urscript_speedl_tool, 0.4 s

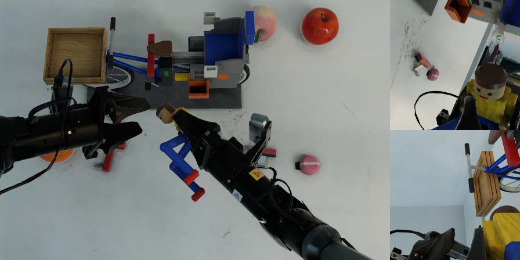R -16 741 278, -69 12 72, 12 99 -6, 54. L -93 718 285, 82 44 36, 30 -87 38, 50. Camera 934, 0 94 34, 100 0 0

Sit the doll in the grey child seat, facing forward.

speedl(in_tool([-0.001, 0.002, -0.001, 0.00, 0.01, 0.01]), a=5) # right
rq_move(150) # right
speedl(in_tool([0.000, -0.001, -0.001, 0.00, 0.00, 0.00]), a=5) # left
rq_move(123) # left
